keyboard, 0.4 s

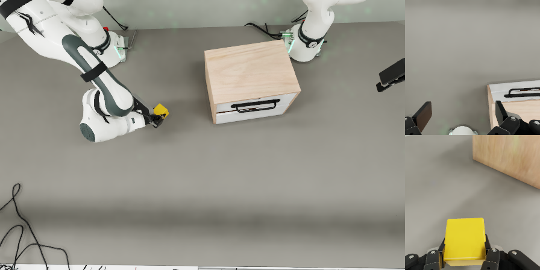R -234 863 421, 47 70 54, 76 0 -65, 48. L 444 444 273, 2 100 8, -100 3 -5, 89. Camera 930, -4 94 34, 100 4 0

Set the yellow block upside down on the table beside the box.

R> f32 x40
